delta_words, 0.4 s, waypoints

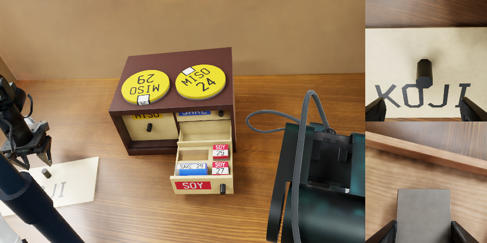R 261 668 340, 60 80 -1, -1 -1 -100, 37. L -511 633 525, 1 99 -14, 100 0 9, 59. Camera 700, -12 71 70, 99 16 0

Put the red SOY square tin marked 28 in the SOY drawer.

R left 9 up 60 away 1 tipaway 1 tipleft 2 close 37 L right 63 up 38 away 6 tipaway 11 ccw 4 tipright 16 open 26
